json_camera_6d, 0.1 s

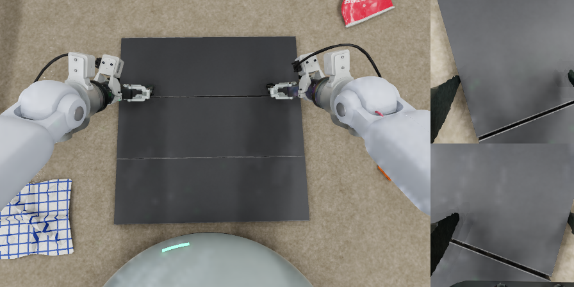R 185 -172 760, -31 -33 89, 93 -28 22, 101. L -215 -165 753, 26 -35 90, 95 25 -17, 101. Camera 732, 2 -17 -99
{"right": {"position": [0.185, -0.172, 0.760], "rotation": [-0.179, -0.899, -0.399, 0.933, -0.284, 0.221], "gripper": 0.101}, "left": {"position": [-0.215, -0.165, 0.753], "rotation": [0.168, -0.903, -0.396, 0.952, 0.253, -0.174], "gripper": 0.101}}

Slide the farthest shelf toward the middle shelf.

{"right": {"position": [0.174, -0.167, 0.759], "rotation": [-0.175, -0.900, -0.399, 0.926, -0.288, 0.244], "gripper": 0.101}, "left": {"position": [-0.203, -0.161, 0.751], "rotation": [0.166, -0.903, -0.396, 0.946, 0.260, -0.196], "gripper": 0.101}}
